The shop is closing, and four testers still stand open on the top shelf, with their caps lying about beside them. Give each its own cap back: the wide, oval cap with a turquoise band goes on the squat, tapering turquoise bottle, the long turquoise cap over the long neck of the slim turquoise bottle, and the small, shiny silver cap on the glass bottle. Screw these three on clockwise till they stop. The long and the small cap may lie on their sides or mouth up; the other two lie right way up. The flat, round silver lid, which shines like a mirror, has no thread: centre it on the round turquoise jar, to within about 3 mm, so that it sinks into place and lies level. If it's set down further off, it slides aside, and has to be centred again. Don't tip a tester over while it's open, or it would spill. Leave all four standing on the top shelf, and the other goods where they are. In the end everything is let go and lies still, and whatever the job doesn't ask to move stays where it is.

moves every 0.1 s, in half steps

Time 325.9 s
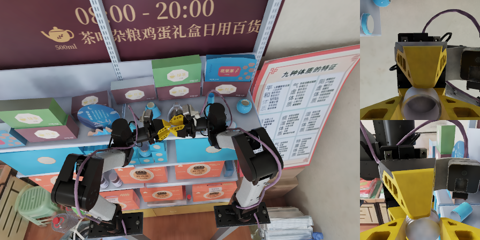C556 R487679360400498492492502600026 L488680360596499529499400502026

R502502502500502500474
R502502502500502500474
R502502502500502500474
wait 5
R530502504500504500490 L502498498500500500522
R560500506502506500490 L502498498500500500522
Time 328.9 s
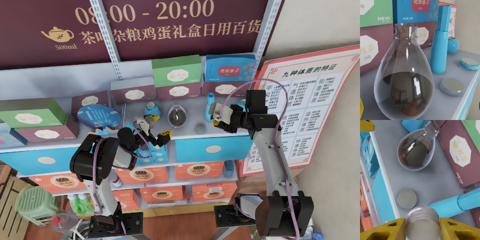C556 R532672365440561552527455585026 L480697377578498563563493422094

R537512477485492462490 L488486529518482502500
R526502483489492472490 L492486519512488500500
R526500483489492472490 L496494516506492499500
R527504481487490474490 L496496514504492499500
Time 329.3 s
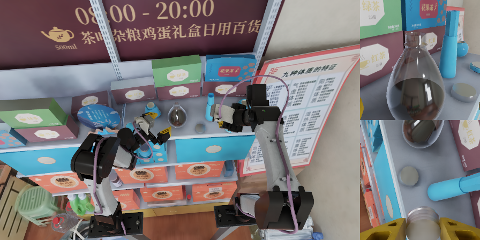C556 R536673365450572548518454587026 L479695379575495566566498425094

R526500485487490474490 L498500512
R518500484488492482490 L501504508
R514502482488492486490 L502504502
R512500481487492488490
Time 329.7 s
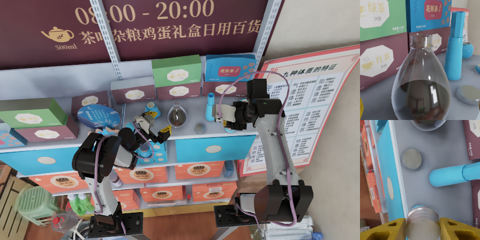C556 R541673364460580544508455589026 L478695380573494568568499427094

R514498486488492486490
R514498486488492486490
R512498485487492488490
R506500485491492493490
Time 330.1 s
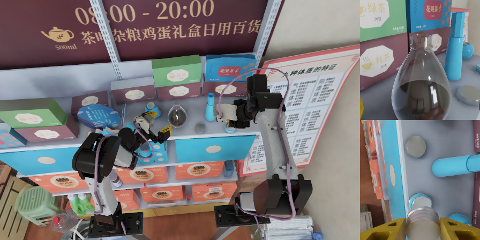C556 R544672364467585540501458591026 L478695380573494568568499427094

R500500486492494499490
R496500485494496503490
R491498489493498505490
R491496491495498507490
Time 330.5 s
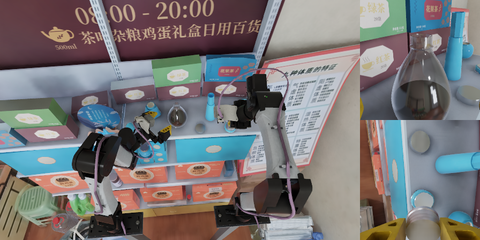C556 R545673364469587538498459591026 L478695380573494568568499427094

R491496491495498507490
R491496493497498508490
R491496495497498508490
R492496497497498506490
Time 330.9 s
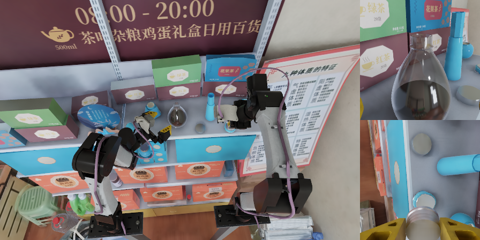C556 R544672363467587537499460592026 L478695380573494568568499427094

R494498499
hold
hold
hold
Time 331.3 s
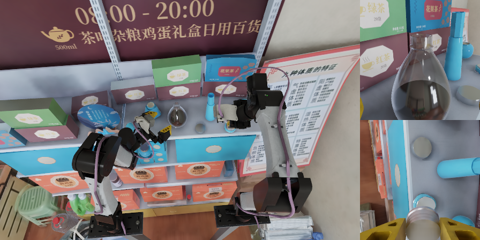C556 R543672363465586536499461592026 L478695380573494568568499427094

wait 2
L522510519
L542516538
L549516546
L540516549
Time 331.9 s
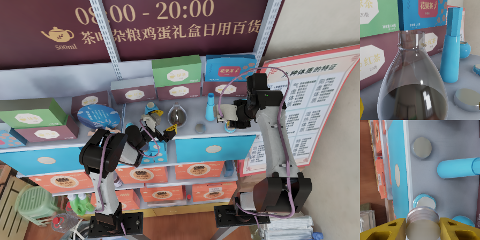C556 R543672363465586536499461592026 L485697384575494566566498425094

L528514546
L525516543
L521518537
L514514530
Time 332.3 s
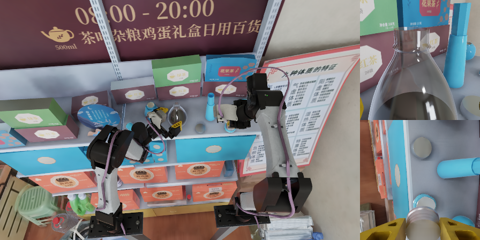C556 R543672363465586536499461592026 L490699388575494566566498425094

L511514526
L507516523
L507516521
L508518519
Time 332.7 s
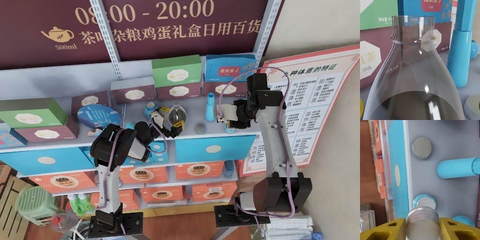C556 R543672363465586536499461592026 L492702391574495567567498426094

L508514519
L508512519
L506506515
L503502510
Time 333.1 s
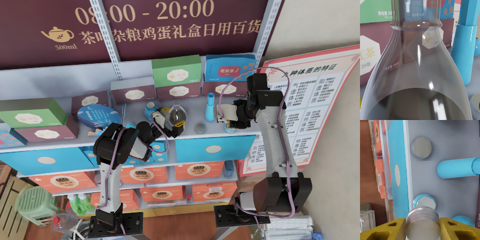C556 R543672363465586536499461592026 L493704392574496567567497426094

L501498508
L501498508
L501498508
L501498508
L501498508
L499498506
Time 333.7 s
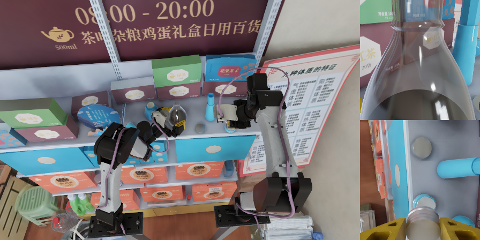C556 R543672363465586536499461592026 L493704393574495568568498426094

hold
hold
hold
R492512497495490491490 L500498500500500500460
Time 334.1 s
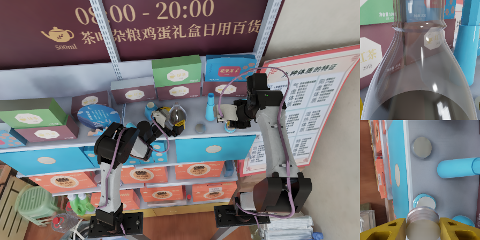C556 R543672363466587536498461592026 L493704393573495568568499427090

R486522496488480484490 L500498500500500500460
R480530495483470478490 L500498500500500500460
R476528495481464473490 L500498498500502500460
R481520494485466476490 L500468498502502498460
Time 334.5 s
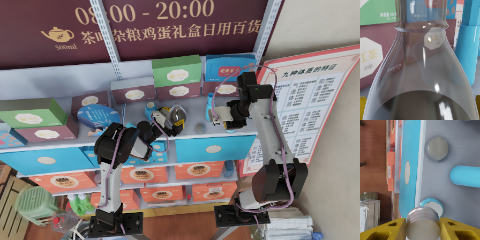C556 R540678363470593523482471594026 L493704393573495568568499427086

R485514492489470478490 L500438498505502495490
R489512491489472478490 L500410500507500493490
R493506491494480485490 L500410500509500491490
R491508493492478485490 L506388485516498488490
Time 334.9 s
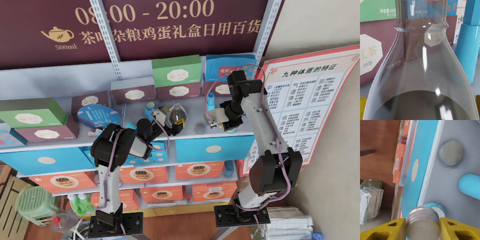C556 R538681363477596515469478592026 L493703393573500568568496427086

R489510491490476485490 L514364470524494483490
R485512492488474482490 L517348460529494481490
R491508493492480487490 L508360467531494482490
R493506491492480487490 L510394457526490483490
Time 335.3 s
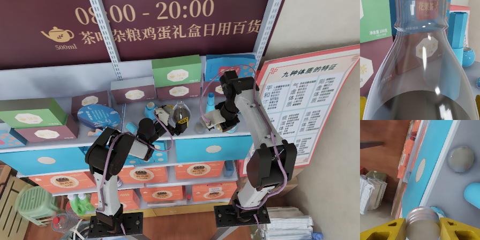C556 R537683363482598508458485590026 L497694389572497569569497427086

R491506491492476485490 L511428443522482487490
R487510492488474484490 L517442428520480486490
R491508491489480489490 L528434423526478487490
R497502492493488491490 L525418433532474484490
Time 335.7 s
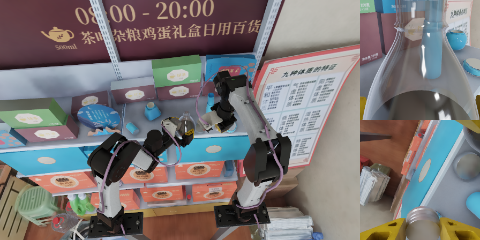C556 R535685363487599502449492586026 L503702378569505572572495431086

R501494490497492496490 L515408443537470482490
R499492492498494498490 L516414452535464482490
R497492494 L518430456530462484490
R497494494 L521442462526460483490
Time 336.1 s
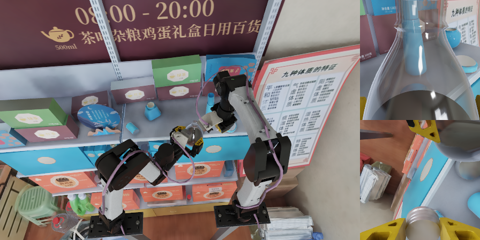C556 R535685362488599501447493585026 L512703366561503579579503439086

R497494494 L522460471524458487490
R499498494 L521474480520454488490
L522468489520456488490
L510446499520462482490
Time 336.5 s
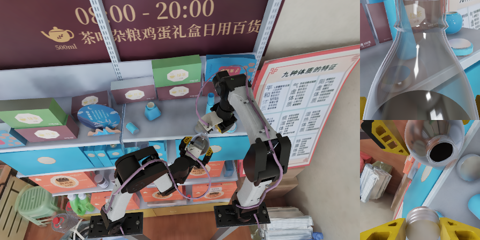C556 R535685361489599500446494584026 L519711360550507586585512449086

L505438505521466478490
L503442508519468478490
L505450507517472480490
L508456501512478481490
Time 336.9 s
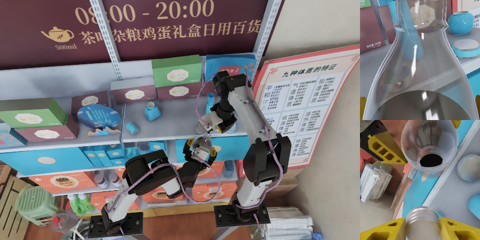C556 R535685361489599500446494584026 L522712359538504592591516462086

L506454501512482481490
L505454505512484481490
L506458503510486483490
L508460501510488483490
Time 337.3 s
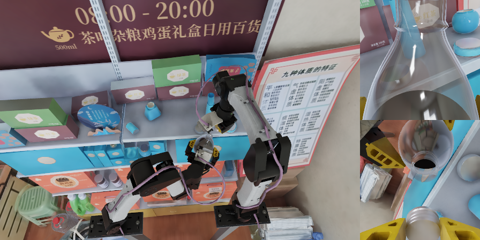C556 R535685361489599500446494584026 L524713358532503595593518468086

L510460499510488483490
L508460501508490483490
L504458502508494483490
L499456504508494483490
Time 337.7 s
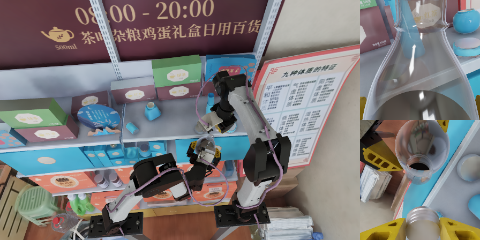C556 R535685361489599500446494584026 L525713358530502596594519471086

L499458504508496483490
L499458504508496483490
L501458504508498483490
L501460504506498483490
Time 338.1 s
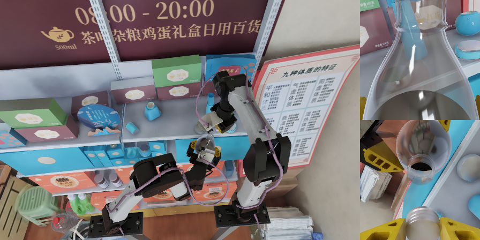C556 R535685361489599500446494584026 L525712358528500596594518472086

L502464502506500485490
L500472502503500488490
L500478500503500492490
L500482500503500492490
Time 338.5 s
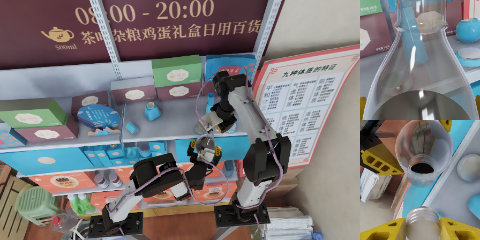C556 R535685361489599500446494584026 L525710358528498596595515473086

L500482500503500494490
L500482500503500494490
L500484500503500494490
L500484500
L500488500
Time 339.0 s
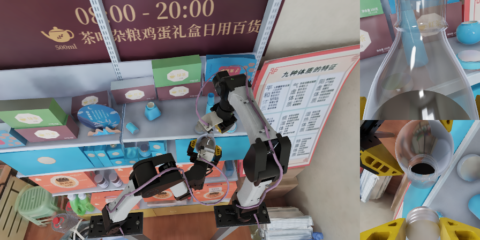C556 R535685361489599500446494584026 L525709358528498596595515473086

L500490500
L500494500
L500494500
L500496500
L500496500
L500496500
L500496500
L500496500
L500496500
L500496500
L500496500
L500496500
R476498485502488500509
R455498472502478500500
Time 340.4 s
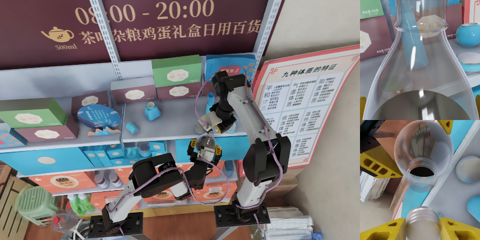C556 R533685361489599500444493582027 L525708358528497596595514473086

R457498472502478500500 L500496500
R477504477502486500500 L500496500
R494512485502492500500 L500496500
R500518488
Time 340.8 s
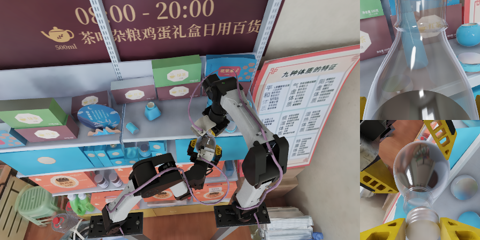C556 R528686358489599500437493578027 L525708358528497596595514473086

R499522492
R499522496
R499522496
R498522500 L500496500
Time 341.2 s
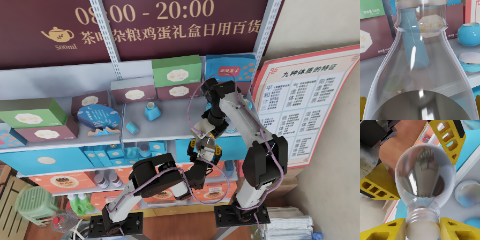C556 R528690357489599499437494577027 L525709359527497596595514474086

R498520500
R498520500 L500494498
R498524500 L502492498
R498524498 L502490498503504494490
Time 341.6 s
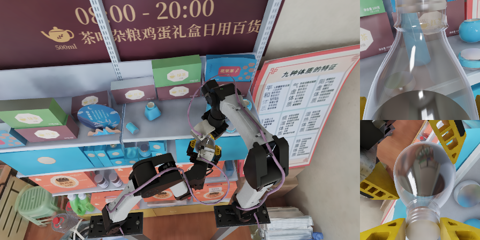C556 R528691358489599501437492577027 L524710359526499597595516474086

R498520498 L502488498503504492490
R496516498 L502484498503504490490
R496514498494538501500 L502482498503504490490
R496514498490574503500 L502482498503504490490
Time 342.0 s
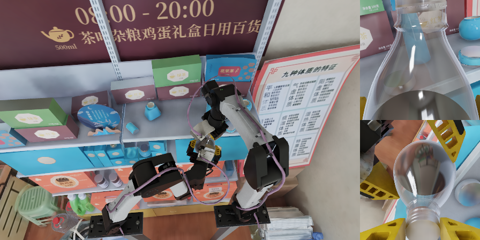C556 R528691358489599501442493581027 L524710359526500596595517474086

R496514498486606502500 L502482498503504490490
R494514497483622504500 L500484498503502490490
R494514497483630504500 L500482498503502490490
R492514499483634504500 L498482498505500491490
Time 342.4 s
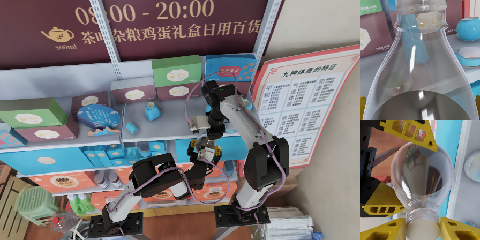C556 R528692358489599502494497600027 L525710359528499596595516473086

R494514499481636504500 L498484498503500492490
R494512499481636504500 L496486499503498492490
R494512499481636506500 L496486499503498492490
R494512499481638506500 L498486500503498494490
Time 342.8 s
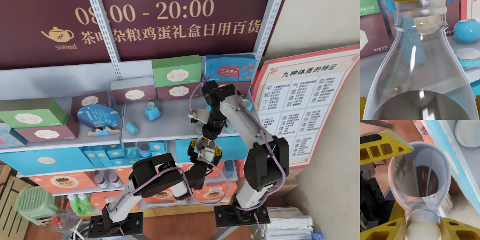C556 R528692358490599502545502589028 L525710358529499596595515471086

R492512499481644506500 L494486501503496494490
R492512499481646508500 L492486503503494494490
R492512497479644507500 L494486501503496494490
R493514495479646507500 L494488501503496494490
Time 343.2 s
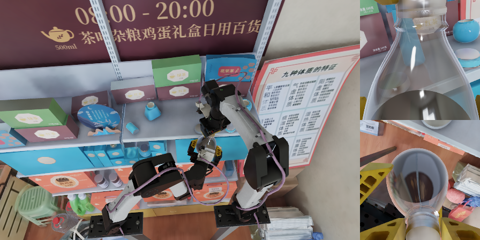C556 R528692360491599505592507537028 L526710358530499596595515471086

R493514493477648509509 L494488501503496494490
R495514489475646509500 L496488501503498494490
R496514487475646509500 L498490502503498494490
R496514483472646511500 L500490500503500494490
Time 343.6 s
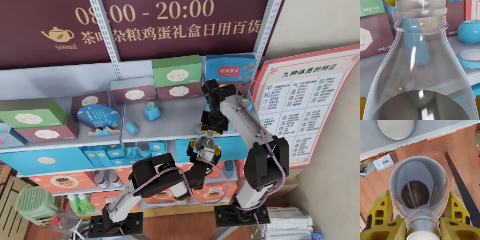C556 R528692361491599507595511471028 L524709358526498596596514474086

R496514481472644511500 L502490500503502494490
R496514481473642509500 L506492499
R494514481472642511500 L506492499502504496490
R492514481474640511500 L508492499502506496490
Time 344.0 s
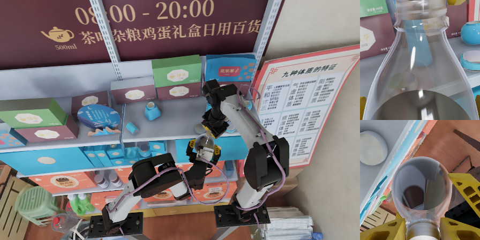C556 R529692360492600505557509418027 L524709359525498597596514475086

R492514485477640509500 L508494499502506496490
R492514487477640509500 L508494497502506498490
R491512489483602508500 L508494497
R493512493489566507500 L506494497
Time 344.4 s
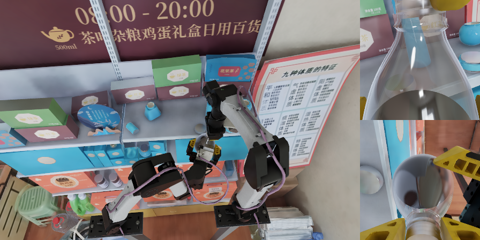C556 R529692359492600502504502400028 L524709359527498596596514474086

R490510497493538507500 L504496497
R490510499495524507500 L502496498
R490510499497514506500 L502494498
R490510499497510506500 L502494498
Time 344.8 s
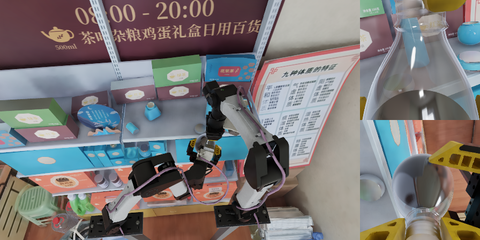C556 R529692358492600501492501400028 L524709359527498596595514473086

R490508499497506506500 L500494498
R490506499499502506500 L500492498
R490504499499498506500 L500490498503500494490
R492502499499496506500 L502490498503500494490
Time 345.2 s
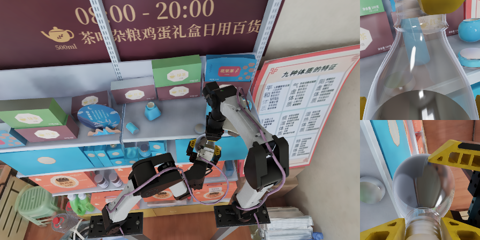C556 R529693358491600501489501401028 L524710359527499596595515474086

R492500499499496504500 L502486498503500492490
R494500499 L502486498503500492490
R496500499 L504488499503502492490
R496500498 L504486499503502492490
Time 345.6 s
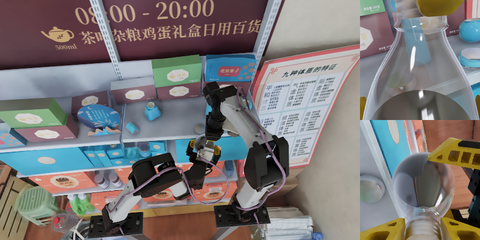C556 R528693358490599501489500401028 L524710359526499596595515474086

L504488499503502492490
L504488499503502494490
L504488499503502494490
L504488499503502494490
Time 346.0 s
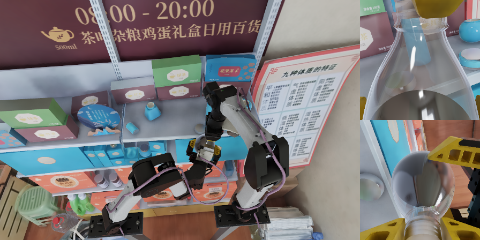C556 R528693358489599501490500400028 L524710359526499596595515474086

R500498498 L504488499503502494490
R500496498 L504488499503502494490
R500496500504454499500 L504488499503502494490
R500496500510410499500 L502488498503502494490
R500496500514374498500 L502488498503502494490
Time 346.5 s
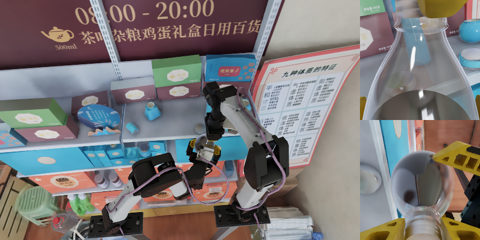C556 R528693359489599502513503401028 L524709359527499596595515474086

R500496500516354498500 L504488499503502494490
R500496500516344498500 L502490498503500494490
R500496498517340496500 L502490500503500494490
R498498498517338496500 L502490500503500494490
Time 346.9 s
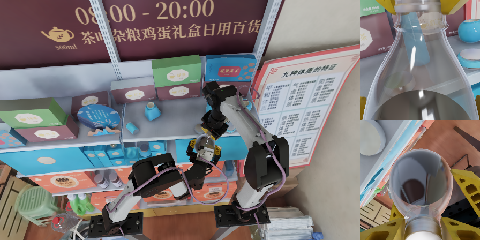C556 R528693359488599502576510436028 L524709359527499596595515473086

R498498498517338496500 L502490500503500494490
R498498498517336496500 L500490502503500494490
R498498498517336496500 L500490502503500494490
R498498498517334496500 L498490502503498494490
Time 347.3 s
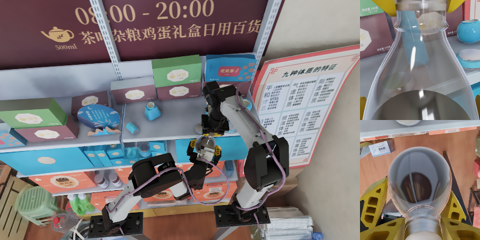C556 R527693359488599503599512508028 L525709358527499596595515473086

R498498498517334496500 L498490502503498494490
R498500498517336496500 L498490502503498494490
R498500498517336496500 L498492502503498494490
R499500496517336496500 L496496499
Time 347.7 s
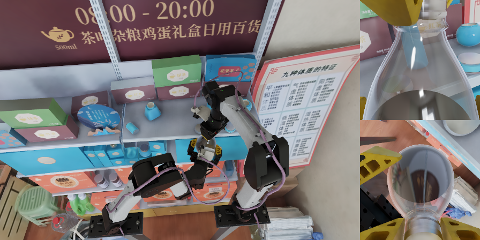C556 R527693358488599502564506577028 L525708359527498596595514473086

R499500496517336496500 L494498499
R499500496519334496500 L494496499
R499500496519334496500 L494494499503500494490
R499500496519336496500 L494492499503500494490
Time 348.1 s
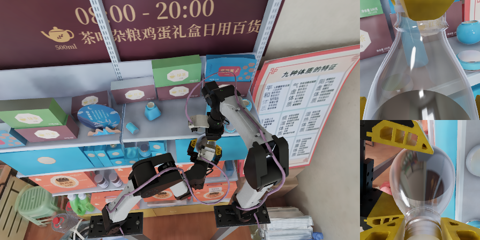C556 R527693358488599501490498599028 L525709359527498596595515473086

R501500496519336496500 L494492499503500494490
R501500496512380498500 L494492499503500494490
R500500498508426499500 L494492499503500494490
R500500500504462499500 L494492499503500494490
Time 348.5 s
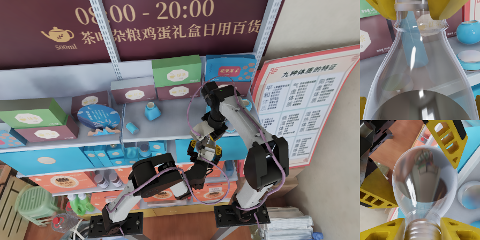C556 R527693357488599500439493579028 L525709359527498596595515473086

R502500502504482499500 L494492499503500494490
R502498502502492498500 L494492499503500494490
R505498507 L494494499501498494490
R505498507 L496494499501498494490
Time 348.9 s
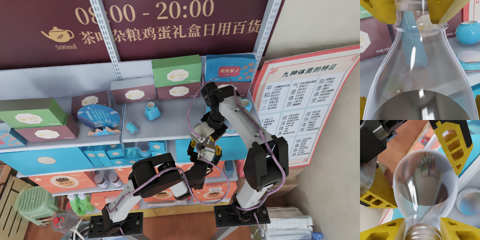C556 R527693356488599499434493575027 L525709359528498596595515473086

R505498507 L496494501501498494490
R505498507 L496494501501498494490
R505498507 L496494501501498494490
R505498507 L496494501501498494490
R505498507 L496494501501498494490
R505498507 L496494499501498494490
R505496505502502498514 L496494499501498494490
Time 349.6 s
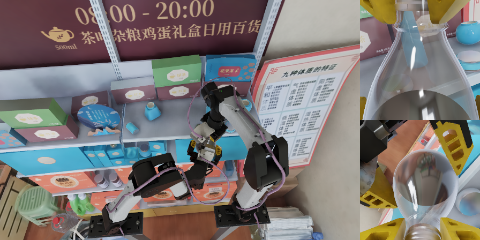C556 R527693357488599499434492575031 L525709359528498596595515473086

R505496505 L496494501
R508470501500502498496 L496494501
R515446496499502496491 L494496501
R514426498 L494498501
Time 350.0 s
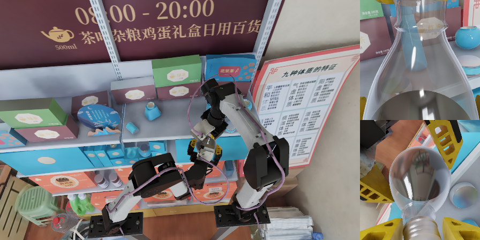C556 R526687359487599503434489574031 L525708358528496596595511472086

R515424494 L496502501
R519456480486520496516 L496504501
R522488471478538495516 L496504501
R526510471474538495508 L496504501
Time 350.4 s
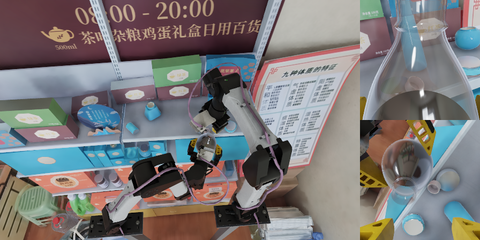C556 R526678360486599507440486579047 L525707358528496596595511472086

R529512477478530495500 L496504501
R530512484482522496500 L496504501
R528508487486516496500 L496504501
R526508487486514496500 L498502502
